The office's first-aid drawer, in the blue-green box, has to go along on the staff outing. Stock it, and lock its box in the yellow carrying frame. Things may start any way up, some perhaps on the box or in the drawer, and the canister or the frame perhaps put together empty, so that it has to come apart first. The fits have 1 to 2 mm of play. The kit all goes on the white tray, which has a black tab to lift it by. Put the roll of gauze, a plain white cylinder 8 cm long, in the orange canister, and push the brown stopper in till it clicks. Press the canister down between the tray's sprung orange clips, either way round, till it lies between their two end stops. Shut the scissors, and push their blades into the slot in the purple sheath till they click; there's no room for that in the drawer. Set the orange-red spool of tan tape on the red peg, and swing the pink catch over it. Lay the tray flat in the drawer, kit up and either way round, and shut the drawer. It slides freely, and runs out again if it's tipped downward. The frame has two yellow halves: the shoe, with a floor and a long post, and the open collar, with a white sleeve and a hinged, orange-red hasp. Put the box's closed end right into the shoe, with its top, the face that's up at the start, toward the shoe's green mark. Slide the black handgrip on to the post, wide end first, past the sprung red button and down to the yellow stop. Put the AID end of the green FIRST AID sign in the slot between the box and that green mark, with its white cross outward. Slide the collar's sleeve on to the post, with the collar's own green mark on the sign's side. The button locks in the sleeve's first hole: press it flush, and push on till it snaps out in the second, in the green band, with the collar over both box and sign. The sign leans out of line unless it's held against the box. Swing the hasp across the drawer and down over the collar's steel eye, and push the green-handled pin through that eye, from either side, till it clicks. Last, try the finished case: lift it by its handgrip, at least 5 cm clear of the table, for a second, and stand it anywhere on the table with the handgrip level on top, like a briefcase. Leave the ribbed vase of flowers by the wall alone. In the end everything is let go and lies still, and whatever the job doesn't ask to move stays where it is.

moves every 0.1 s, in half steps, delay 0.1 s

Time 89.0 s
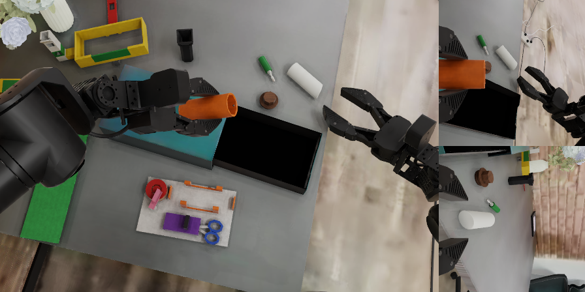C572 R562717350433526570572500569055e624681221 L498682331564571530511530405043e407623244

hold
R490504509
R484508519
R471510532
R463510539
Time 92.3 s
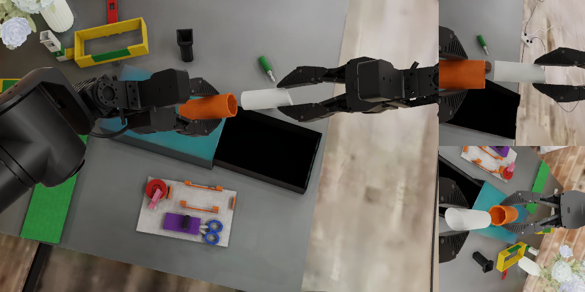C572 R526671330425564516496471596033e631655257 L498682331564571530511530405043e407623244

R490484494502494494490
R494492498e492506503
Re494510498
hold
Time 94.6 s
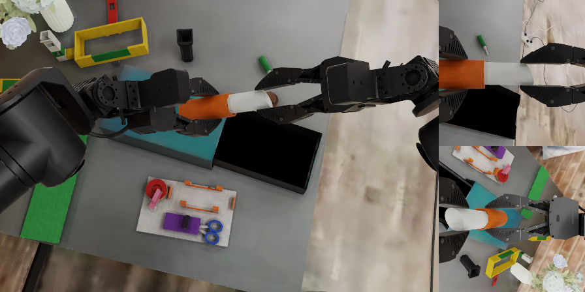C572 R518670329426565514491469595033e624656262 L498682331564571530511530405043e407623244

R458522503
R461520502
R470516501
R485508501499498502514
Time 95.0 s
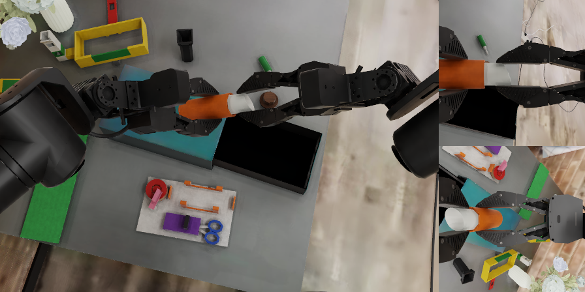C572 R510675329426565514491469595033e619659264 L498682331564571530511530405043e407623244

R496502500499498502512
R500500500498500499509
hold
hold
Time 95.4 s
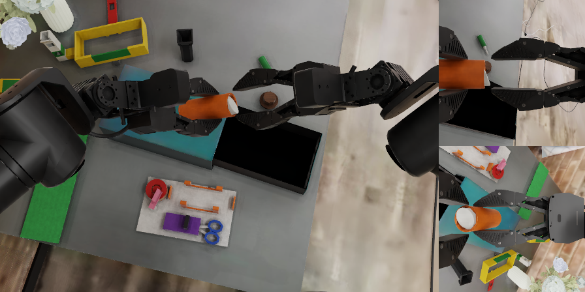C572 R508676329425565514491469595043e618659265 L498682331564571530511530405043e407623244

hold
hold
hold
hold
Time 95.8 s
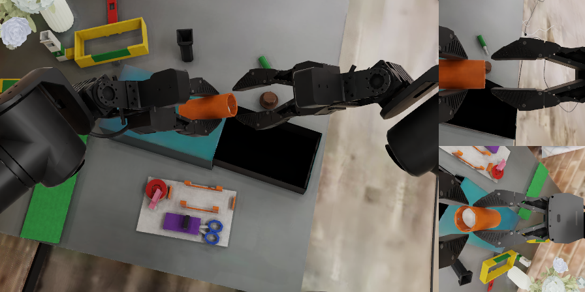C572 R508676329425565513490470595043e618659265 L498682331564571530511530405043e407623244

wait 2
R510492497
R519484496
R542474501501500498500
R559468503500500494500
R560524538495498474500
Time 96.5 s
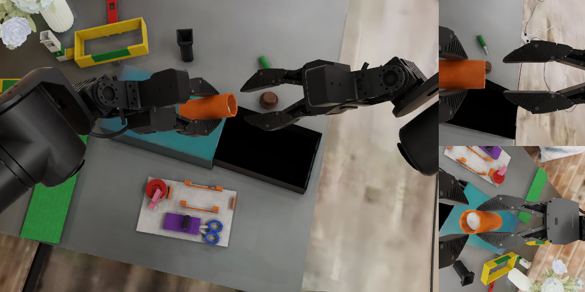C572 R514672328426566512489471595043e620656265 L498682331564571530511530405043e407623244

R552586570488494454500
R546618580482494446500
R542614581484494447500
R535598569488494454500e407468552
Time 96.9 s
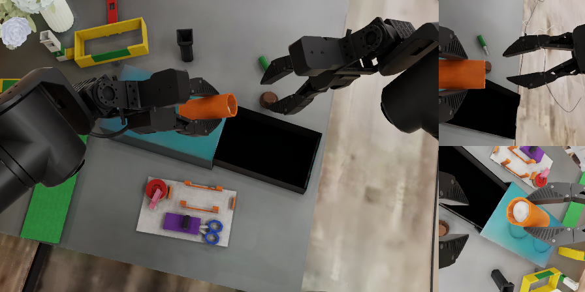C572 R525690340450587501477486596043e613648274 L498682331564571530511530405043e407623244

R531584559489494461500e405474540
R521556540491496473500
R513532527496500483500
R507512516498500493500
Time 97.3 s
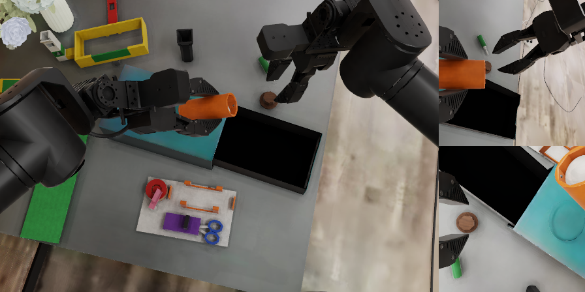C572 R530705350473596493472499596043e598643281 L498682331564571530511530405043e407623244

R502504505
R501500503
hold
hold
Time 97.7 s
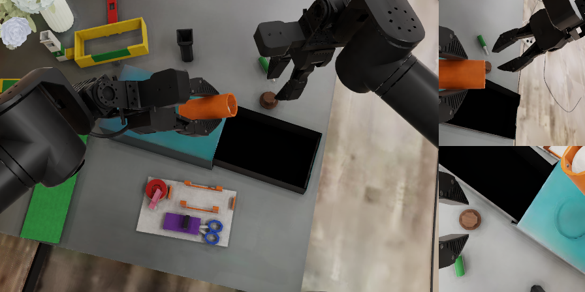C572 R530706351475596492472500596043e595642282 L498682331564571530511530405043e407623244

hold
R498514499
R494526498
R487546495
R485558494
R488552493
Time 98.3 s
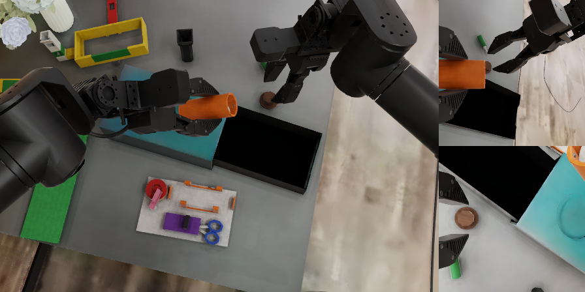C572 R528711351474596493471500596043e593644282 L498682331564571530511530405043e407623244

R492540493
R495522496500502500470
R499510497500502500470
R500504500500500500477
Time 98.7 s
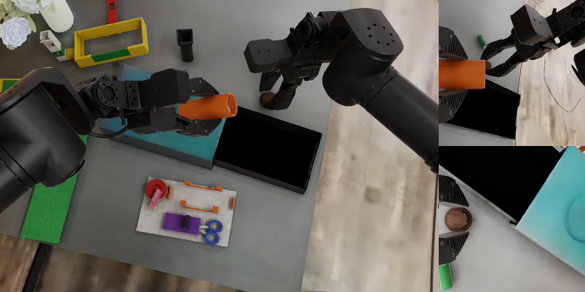C572 R527718351475596492472500596031e591646281 L498682331564571530511530405043e407623244

R500502500500500500489
R500502500500500500489
R500502500500500500489
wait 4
R500490500
R500480500
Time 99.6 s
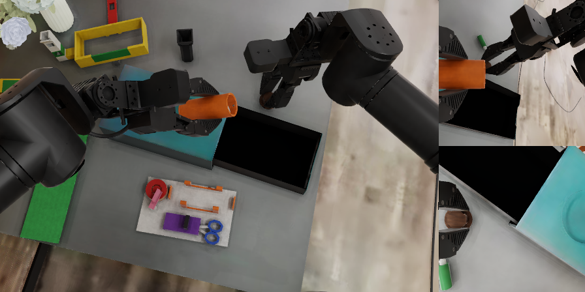C572 R527718350475596492472500596025e591646281 L498682331564571530511530405043e407623244

R499448497502500505490
R501424496503502510490
R495408481503500536490
R487404461505500560490
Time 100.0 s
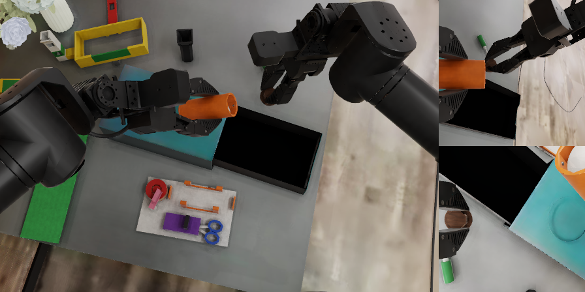C572 R527710349472596493472499596025e595645281 L498682331564571530511530405043e407623244

R499410452506502569490
R496412445505500571490
R495414447504500568490
R496418449504502566490
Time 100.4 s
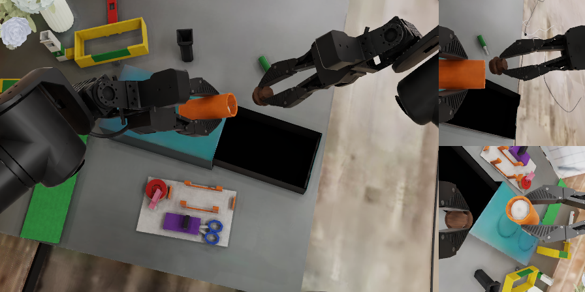C572 R522686339426567495477481595025e617654268 L498682331564571530511530405043e407623244

R493426452503502563490e524566426
R490436453501500558490e503570432
R478464468499500540490
R474490484500500522490
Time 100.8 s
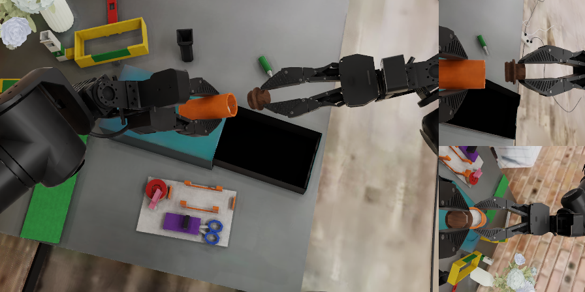C572 R519671329405530497487470595025e622666255 L498682331564571530511530405043e407623244

R479500494501500509490
R486506499
R493504502
hold
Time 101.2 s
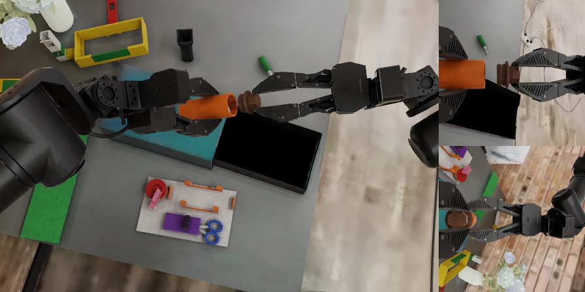C572 R515671328403524497489469595025e620669253 L498682331564571530511530405043e407623244

hold
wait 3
R491502501
R484508502
R480512501501502498490
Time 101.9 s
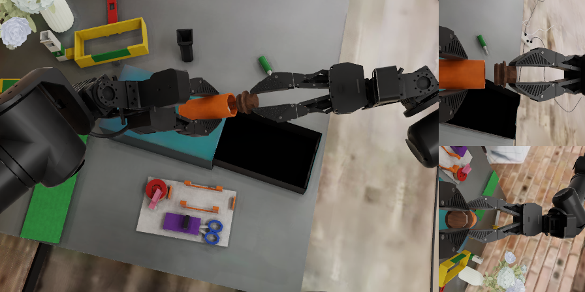C572 R514671328403524497490469594025e619670253 L498682331564571530511530405043e407623244

R480512501
R479510498
R478510500
R480510501
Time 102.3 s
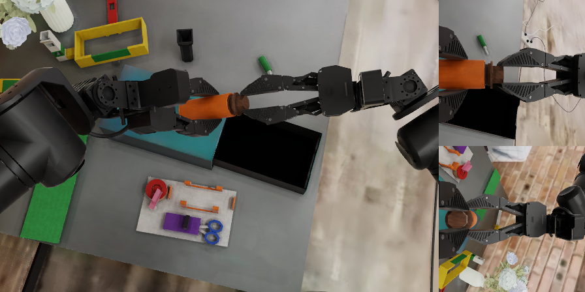C572 R510674329403524498490469594025e617671254 L498683331563571530511530405043e407623244

R480510501
R479510498 L504498500
R481510499 L504498500
R491506496 L508496497
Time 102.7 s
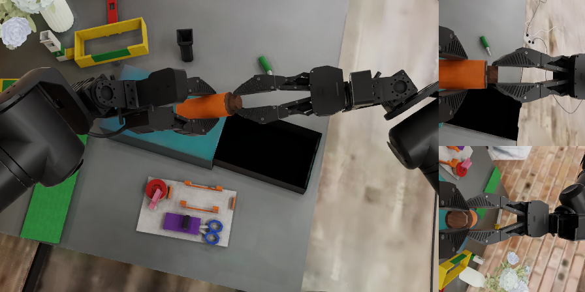C572 R507675330403524499491468594025e615671255 L496683331563572531511530405043e407623244

R500500494 L511494494
R507496492 L513494494
R511494494 L511494494
R508496497 L508496497
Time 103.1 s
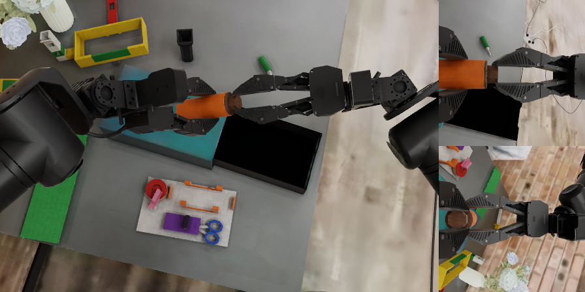C572 R507675329403524499491468594025e615671255 L497683331563572530511530405043e407623244

R505500498 L505498498
hold
hold
L500504489498502506490
L500510478495504509490
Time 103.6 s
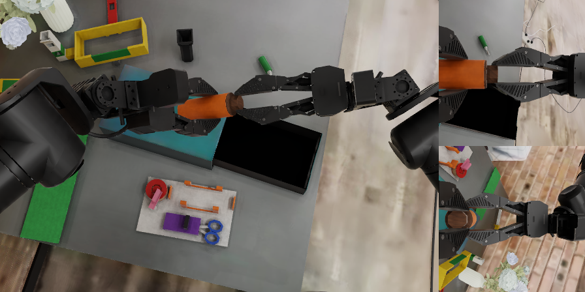C572 R508675329403524498490469594025e615671254 L497683331563572530511530405043e407622244

L495526453488508521490
R503500503 L490544425480512529490
R504494512 L488562392470518538490
R508486524502506501490 L489582363461524545490
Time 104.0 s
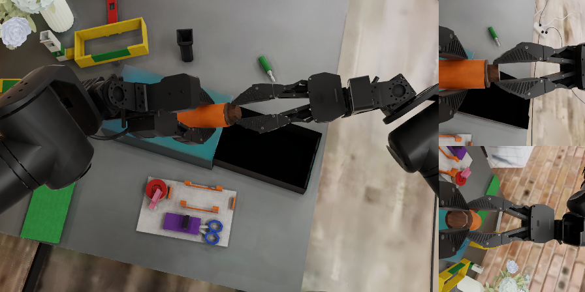C572 R507676325403525494487470595025e615672254 L495684327554580526505528404043e408619245

R510476534505510504487 L497590347457526545490
R502484516503504503491 L493564390471520542490
R502492505 L483550438484510530490
L490548460491508518490
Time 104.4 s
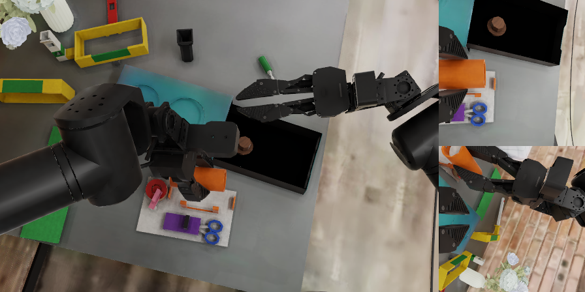C572 R509675329403524498490469595015e616671254 L493701299525597495485499401043e415613252

L490534481495502509490
L495524492
L496512500
L496508500
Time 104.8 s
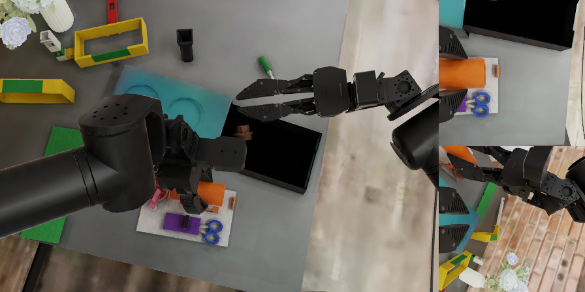C572 R509675329403524498490469595015e616671254 L492706295520598491483495402043e417614254

L497504503
L497504501
L496504500
L495502502
L495502502
L496504500
L496504500
L495502502
L495502502
L496504500
L496504500
L495502502
L495502502
L496504500
L496504500
L495502502
L495502502
L496504500
L496504500
L495502502
L495502502
L496504500
L496504500
R500500500500500500526 L495502502
R500500500500500500526 L495502502
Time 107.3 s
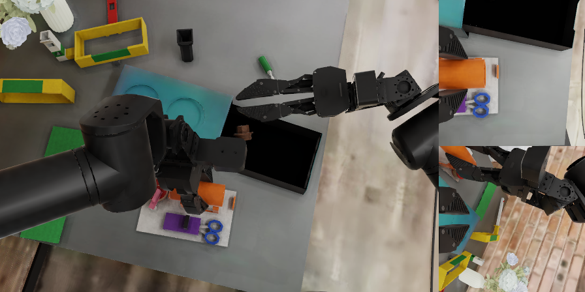C572 R509675329403524498490469595017e616671254 L492707295520598491483495402043e417614255

R500500500500500500520 L496504500
R500500500500500500508 L496504500
L495502502
L495502502
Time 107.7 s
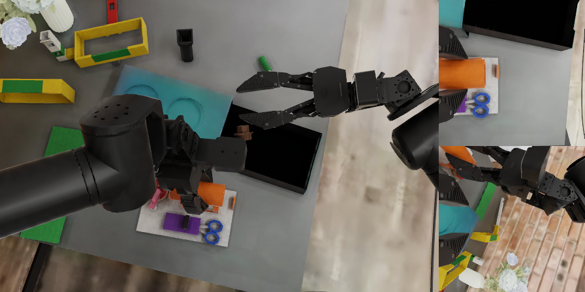C572 R509675329403524498490469595040e616671254 L492707295520598491483495402043e417614255

L496504500
L496504500
R510498502 L495502502
R521494502 L495502502
R545492505 L496504500
R562490505499504497500 L496504500
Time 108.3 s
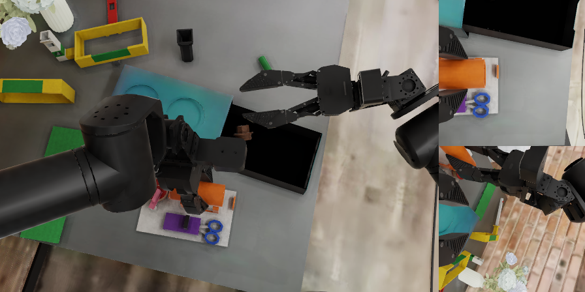C572 R511673329403524497490469594040e617671254 L492707295520598491483495402043e417614255

R524518537491524496500 L495502502
R479546565483544493500 L495502502
R448566568477550493500 L496504500
R436568570477552493500e433542495 L496504500
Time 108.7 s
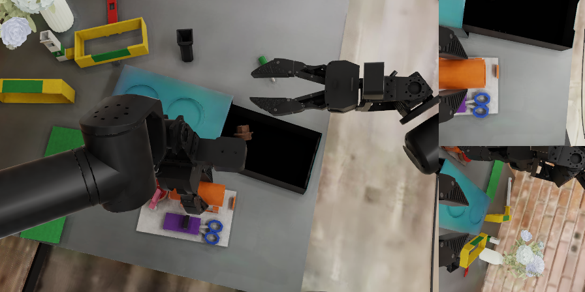C572 R513678340405527518511477597040e617672252 L492707295520598491483495402043e417614255

R431568572477554493500e407544502 L495502502
R429562573478554496500 L495502502
R431562574478552496500 L496504500
R430562576476554495500 L496504500
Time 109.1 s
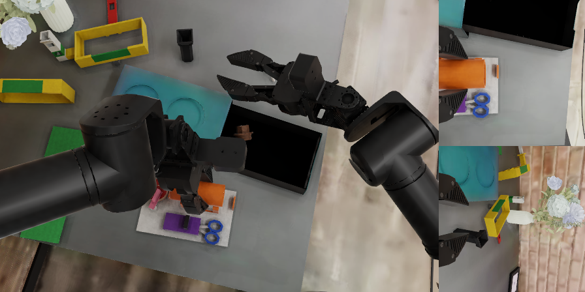C572 R503691355419536546545489589040e603678252 L492707295520598491483495402043e417614255

R438552566481546495500 L495502502
R443540553484538496500 L495502502
R468530539488526498500e442474527 L496504500
R477518521492514499500e477476527 L496504500
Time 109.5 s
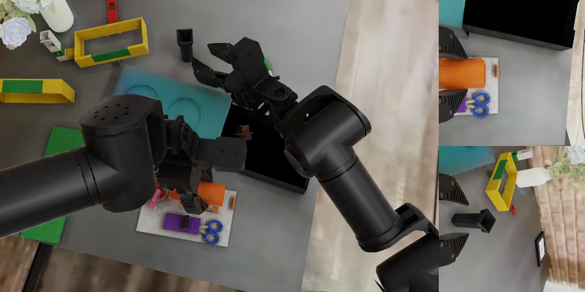C572 R490703370441548566574499567040e576678257 L492707295520598491483495402043e417614255

R500508517497508497500 L495502502
R499504504 L495502502
L496504500
R504504501 L496504500
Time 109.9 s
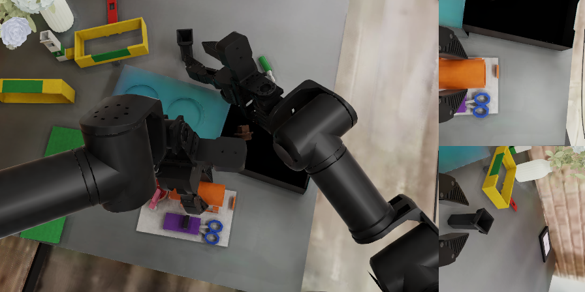C572 R488705372445550567577501563040e574675260 L492707295520598491483495402043e417614255

R504502501 L495502502
L495502502
L496504500
L496504500
L495502502
L495502502
L496502500
L496502500
L495502502
L495502502
L496502500
L496502500
L495502502
L495502502
L495502502
L496504500
L496504500
L497502501
L497502501
L497502501
L497502501
Re506498502 L497502501e500500500
Re512496507 Le500500500
R491508507503506499500
R491510507503506499500e497492507 Le500500500
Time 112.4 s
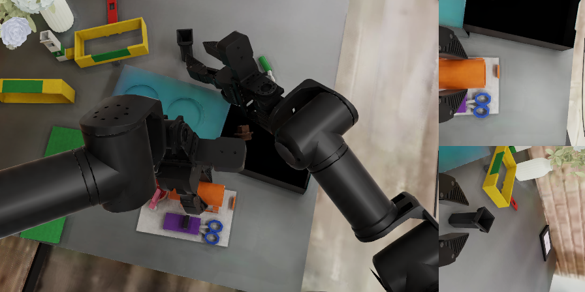C572 R489705373446550568579500562040e574675261 L492707295520598491483495402043e417614255

R480514503500508500500
R493506508501506498500e496490511 Le500500500
R488502498e506490513 Le500500500
R487510516501504498500
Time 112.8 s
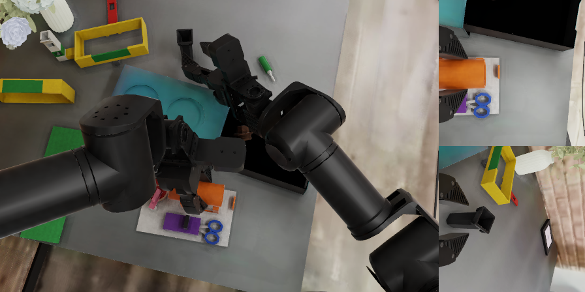C572 R486707374449550570581501558040e573673262 L492707295520598491483495402043e417614255

R490514515e490482515 Le500500500
R485506501e503486514 Le500500500
R486510518503504499500
R484518526
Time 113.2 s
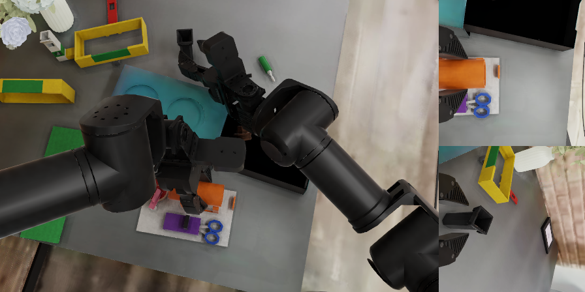C572 R485709377452550572583500556040e572670265 L492707295520598491483495402043e417614255

R475520516
R486508509500498500474
R494502504501498498474
R496500499500500500480
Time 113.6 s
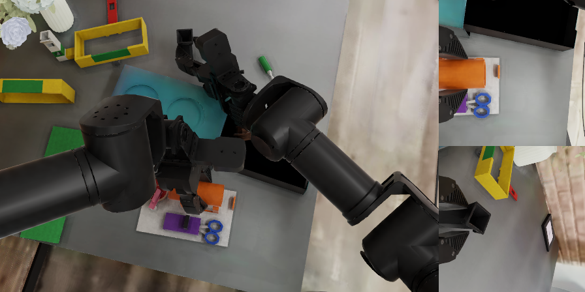C572 R483711380453550573584500555032e568666268 L492707295520598491483495402043e417614255

R495500496500500500484
R493500495500498500484
R493502495499498502484
R495502496
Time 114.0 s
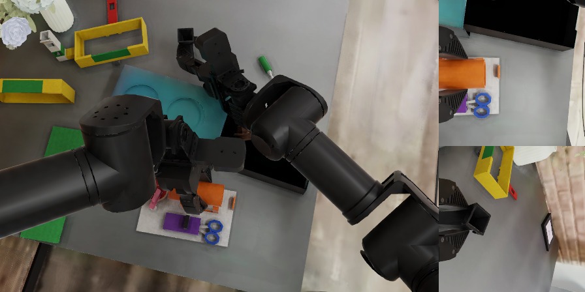C572 R483711380453550573584500555030e568666268 L492707295520598491483495402043e417614255

R495502496
R497502497
R497502497
R497502497
R497502497
R497502497
R497502497
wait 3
R498488499
R500478500
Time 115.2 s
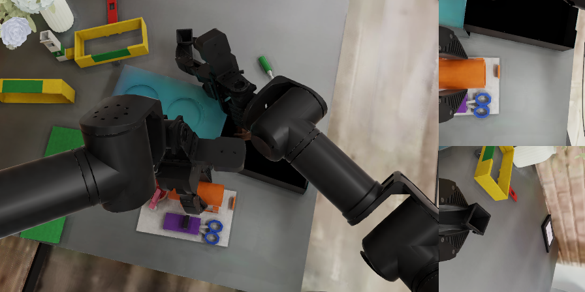C572 R482711380452550572583500555030e568666268 L492707295520598491483495402043e417614255

R502450505499504502490
R501428509499506504490
R488428519488518521490e496470522
R484450524477530536490e488456530
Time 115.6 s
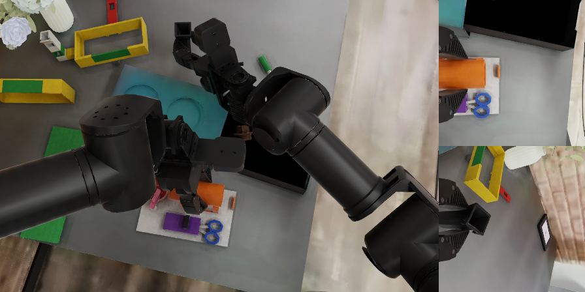C572 R481703380453551572586506551030e569664269 L492707295520598491483495402043e417614255

R488474525470538540490
R493488523464540542490
R504490519463542541490
R515492512460542536490
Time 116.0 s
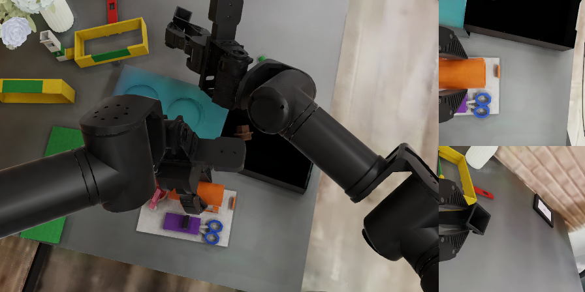C572 R479698383456555572587545519030e566655275 L492707295520598491483495402043e417614255

R525496503457540535490
R532496500457540535490
R544502491453542538490
R551506485449542536490
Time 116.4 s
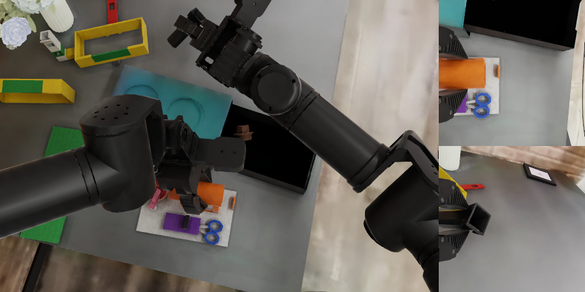C572 R485699383461566564571566475030e566651277 L492707295520598491483495402043e417614255

R570514476448540535490
R583516468446540535490e552522499
R603522461452536531490e574534492
R616520455459530523490
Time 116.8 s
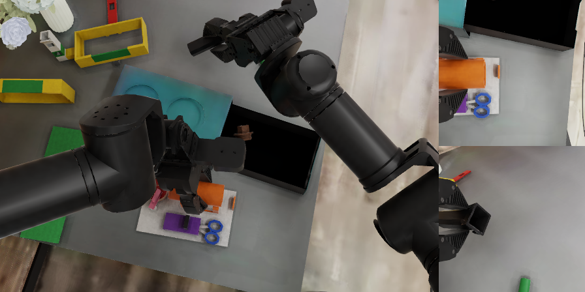C572 R499702376459578546540561432030e573656276 L492707295520598491483495402043e417614255

R622528446467524519490
R620528444473520515490
R623532438481514510490
R620530439486510508490
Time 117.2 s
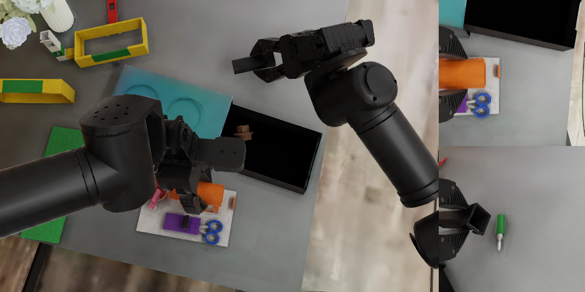C572 R523707365455582535520547414030e590665269 L492707295520598491483495402043e417614255

R605530444490508505490
R589524453495506502490
R558516467
R540514479496502500490
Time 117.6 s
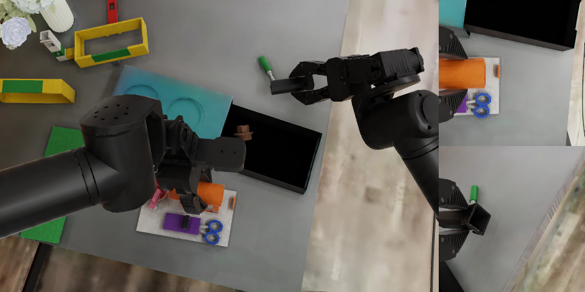C572 R543711355454583532514543411030e605672259 L492707295520598491483495402043e417614255

R517504489
R508502497e513494499
Re510494502
hold
